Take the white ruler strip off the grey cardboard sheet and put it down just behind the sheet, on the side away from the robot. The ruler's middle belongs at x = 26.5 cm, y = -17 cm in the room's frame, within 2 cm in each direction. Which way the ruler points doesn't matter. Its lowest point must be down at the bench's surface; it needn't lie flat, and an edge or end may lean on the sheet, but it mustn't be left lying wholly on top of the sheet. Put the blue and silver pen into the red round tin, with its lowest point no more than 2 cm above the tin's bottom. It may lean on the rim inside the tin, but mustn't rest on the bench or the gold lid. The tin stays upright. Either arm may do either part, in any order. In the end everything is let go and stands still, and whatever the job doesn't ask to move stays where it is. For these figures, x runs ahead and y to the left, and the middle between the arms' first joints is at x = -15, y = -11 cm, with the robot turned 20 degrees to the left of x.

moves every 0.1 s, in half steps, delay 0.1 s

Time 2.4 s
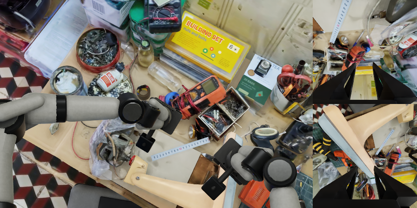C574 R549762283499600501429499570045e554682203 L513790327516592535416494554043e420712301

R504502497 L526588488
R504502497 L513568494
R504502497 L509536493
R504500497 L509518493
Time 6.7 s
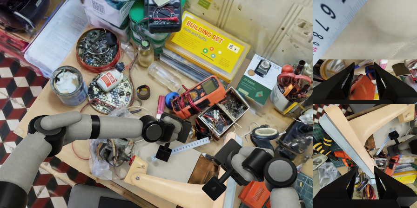C574 R550762283499600500429499570045e553682203 L517826328509592539407494536050e434736299

L496508501
L496508503
L496508503
L498508500
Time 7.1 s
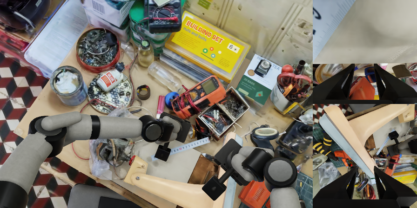C574 R550762283499600500429499570045e553682203 L517827329509592539407494536050e435737298

L500508498
L500506498
L500506498
L498508498
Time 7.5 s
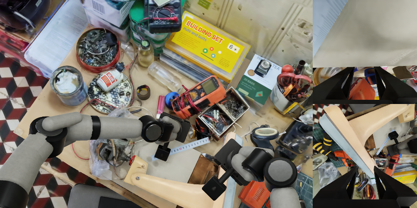C574 R550762283499600500429499570045e553682203 L517828329509592539407494536050e435737298

L500500500
hold
L498500500
L500498500
L500498498500502500495
L501498496500506500495
L503500493500512500490
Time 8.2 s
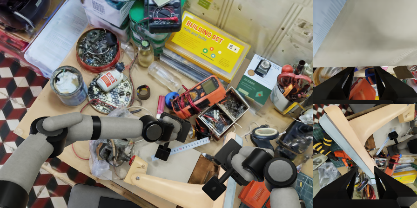C574 R550762283499600500429499570045e553682203 L517828329509592539407494537045e435737298

L505502493500518500490
L507500493498520498490
L507500493498520498490
L507500493500520498490
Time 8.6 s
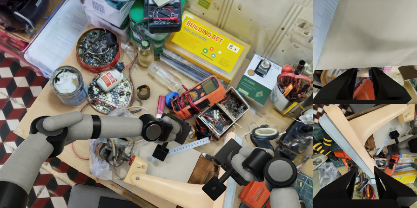C574 R550762283499600500429499570045e553682203 L519828327516592536413496549030e436736298

L507500493500520500490
L504500497498516500490
L504500497498512500490
L500500498500506500491
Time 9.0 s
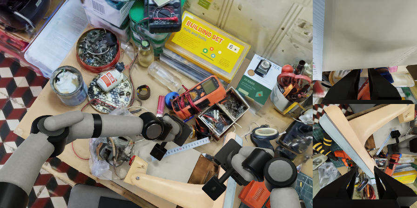C574 R550762283499600500429499570045e553682203 L521828326521592533419497559015e436735298

L498500500500502502493
L496500501500500502494
L498500498500500502495
L498500498500500500495
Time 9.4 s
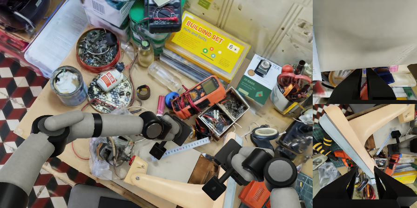C574 R550762283499600500429499570045e553682203 L520828326521592534420497559009e437735298

L500500498500500500495
L498500500500500502495
L498498500500500502505
hold
hold
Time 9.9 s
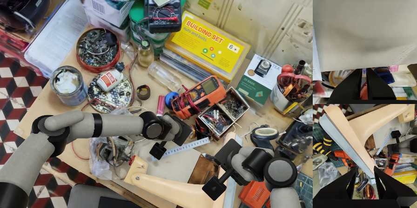C574 R550762283499600500429499570045e553682203 L520828326521592534420496559009e437734298

hold
L498498498500504502500
L499498496503506504500
L499496492505510507500
L499492490505514509500
L497494490503512508500
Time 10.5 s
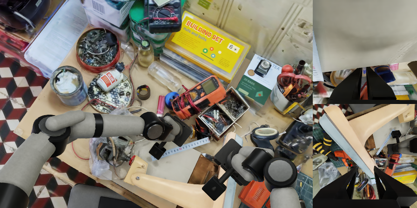C574 R550762283499600500429499570045e553682203 L521827326520591535423492563009e438733298

L499494490505512509500
L499492490510516511500
L498494488505512507500
L500500500500500500500
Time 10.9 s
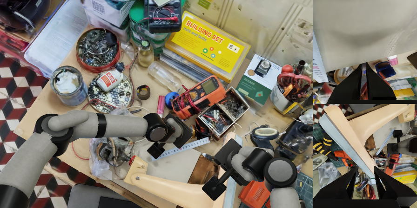C574 R550762283499600500429499570045e553682203 L520826326518591538429485569009e439731298

L500500500500500500500
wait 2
L500498500502502500500
hold
L504496499508508501500
L506492499512512502500
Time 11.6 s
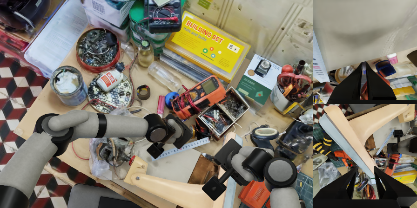C574 R550762283499600500429499570045e553682203 L520826326518590540430483570009e439731298

L508490499514514502500
L510486500516514502500
L510486502516514502500
L510486502514514502500
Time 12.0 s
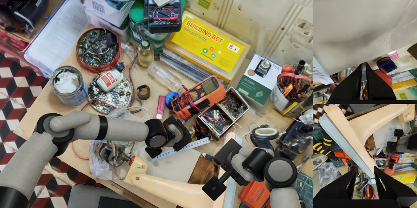C574 R550762283499600500429499570045e553682203 L521825325520586546438474574009e440729298

L509490503513514506500
L506492501511514508500
L506490501513512508500
L503490510517508506500
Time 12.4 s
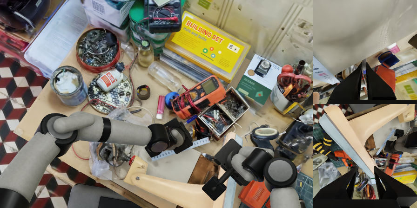C574 R550762283499600500429499570045e553682203 L523823324521583551447466578009e443728297

L500488510515502508500
L501484506511498508500
L503484504507496507500
L500486502503496510500
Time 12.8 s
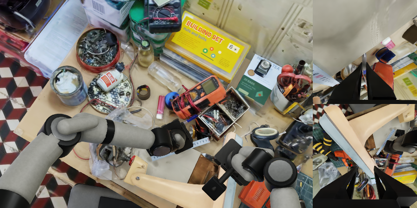C574 R550762283499600500429499570045e553682203 L522822325517580557450457575009e445727297

L498486502500494512500
L503486504499496506500
L503490504498498502500
L503492504
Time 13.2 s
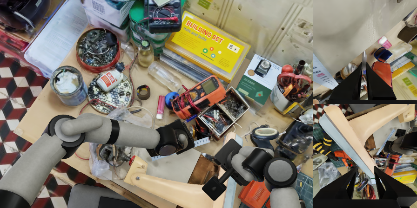C574 R550762283499600500429499570045e553682203 L521821325511581557450455574009e447726296

L503492504
L503494504
L503494504
L503494504
L503494504
L503494504
L503494504
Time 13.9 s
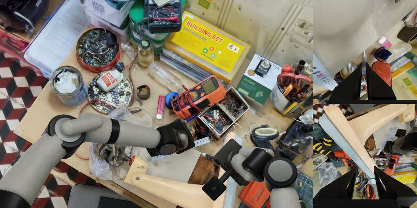C574 R550762283499600500429499570045e553682203 L521820325511582557450455574009e447725296

L503496504
L502496502
hold
L498504498
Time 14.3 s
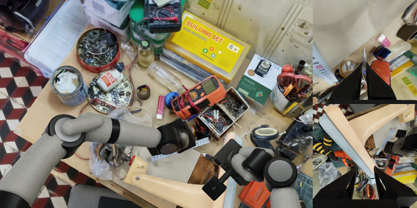C574 R550762283499600500429499570045e553682203 L522819325511581557450455574009e447725296

L498504498
L498504498
L498504498
L498504498
L498504498
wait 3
L498500500500500502500
L498500498499498504500
L497500496
L497498494497496505500
L495498491493494509500
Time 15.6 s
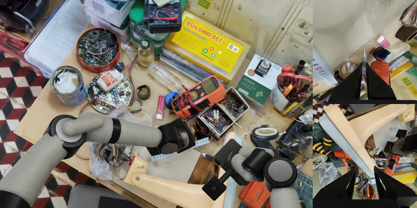C574 R550762283499600500429499570045e553682203 L521820325508582556450454574009e448725296

L492498487490492512500
L491498481486490514500
L486492474482486515500
L485486468478484515500
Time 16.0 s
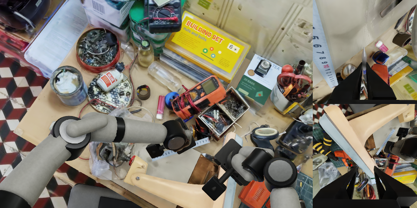C574 R550762283499600500429499570045e553682203 L519819323497587549449456574009e450724295

L479470457475484508500
L474458451472482502500
L468434460474478490500
L462422479479472481500
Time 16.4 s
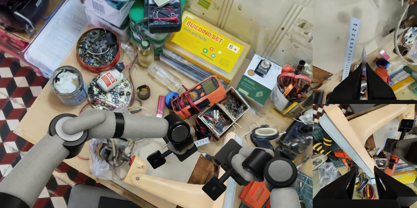C574 R550762283499600500429499570045e553682203 L515811310490596527439473575009e445719297

L459412510488462475500
L458408533494454475500
L447418563490450477500
L436432583485450482500
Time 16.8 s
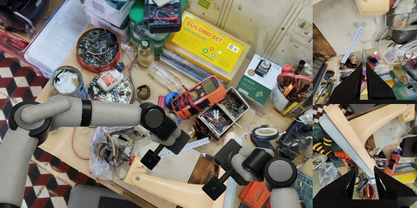C574 R550762283499600500429499570045e553682203 L509793314502599516417492556009e428710300

L426460602487444484500
L428478602489442483500
L428496602491440481500
L428506602493440481500
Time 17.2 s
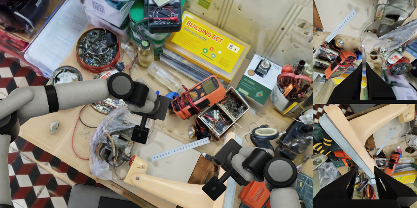C574 R550762283499600500429499570045e553682203 L495786334509599511402507519009e413707299

L426518598495440481500
L426520598497440480500
L426522596499442482500
L424524597501442482500
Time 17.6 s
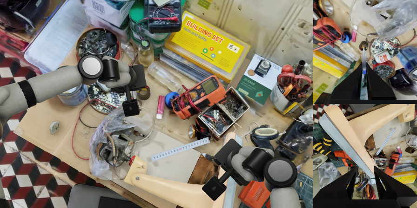C574 R550762283499600500429499570045e553682203 L481789355517597515405520478009e404711298

L425526594504440483500
L425526594504440483500
L429532590506442485500
L429536590508442487500
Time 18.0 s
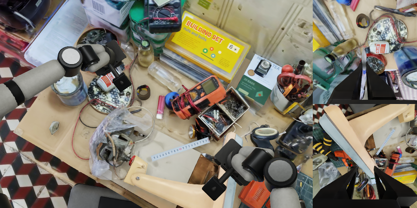C574 R550762283499600500429499570045e553682203 L466794375519594527425532442009e400717298

L437552580506450489500
L444560573507456491500
L471556549505472493500
L483548535503482495500
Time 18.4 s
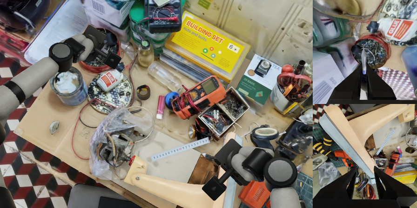C574 R550762283499600500429499570045e553682203 L453802389515592537447539425009e402723299

L495526521504490497500
L501512510
L505502503
L503498504
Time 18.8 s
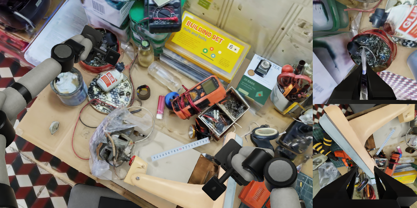C574 R550762283499600500429499570045e553682203 L452808393514591539453540422009e405728300

hold
hold
L502506502
L503512504
L504532501
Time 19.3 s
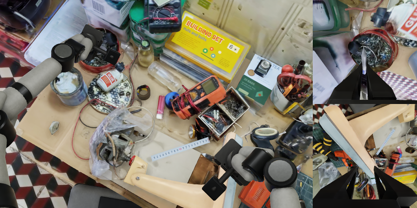C574 R550762283499600500429499570045e553682203 L451808393513591539453541422009e406729300

L508548499
L507556495
L509554495
L508538497
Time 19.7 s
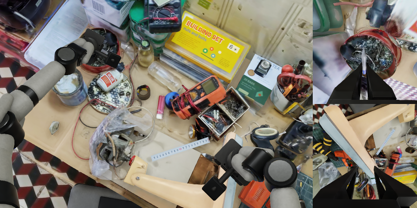C574 R550762283499600500429499570045e553682203 L451818393513591539453541422009e410733301

L508526499
L508514499
L504506499
L504504499
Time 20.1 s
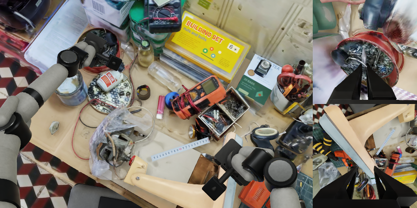C574 R550762283499600500429499570045e553682203 L452822393513591539453541422009e412736301

hold
hold
hold
hold
L502500500500500500514
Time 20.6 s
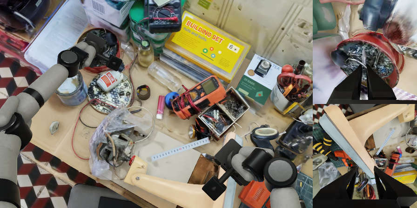C574 R550762283499600500429499570045e553682203 L452822393514591539453541422009e412736301

L500500500500500500513
L500500500500500500509
hold
hold
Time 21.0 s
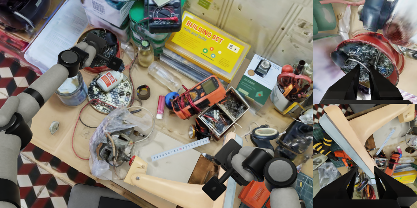C574 R550762283499600500429499570045e553682203 L452822393514591539453541422021e412736301

hold
L498492498
L497486496
L496458484
L483434480
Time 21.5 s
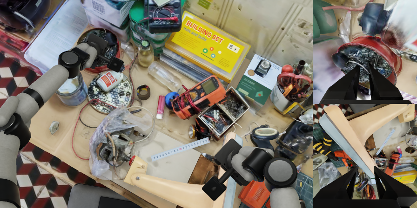C574 R550762283499600500429499570045e553682203 L454820391515591539452541422021e409734300

L476414475
L469414470
L473434468
L478452473
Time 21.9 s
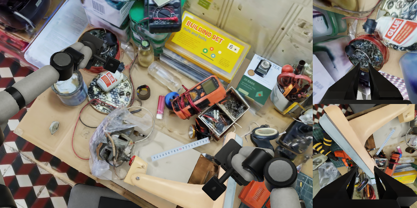C574 R550762283499600500429499570045e553682203 L451804385515590540452542423021e398725298

L483474480
L490488487
L493496493
L497500494
